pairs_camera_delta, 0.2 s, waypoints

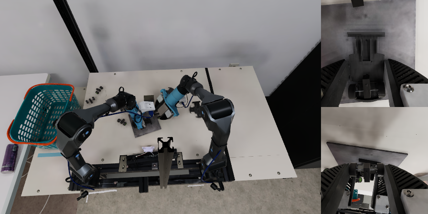R -7 31 976, -55 57 61, 43 82 -37, 50. L -102 79 992, 20 46 87, 26 83 -50, 49. Camera 1061, -1 -50 -86

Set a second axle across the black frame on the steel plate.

R: position x=-41 y=+21 z=-3 rotation rx=-7.9 ry=+3.3 rz=+10.5 grip=-10 | L: position x=+0 y=+0 z=+0 grip=-13
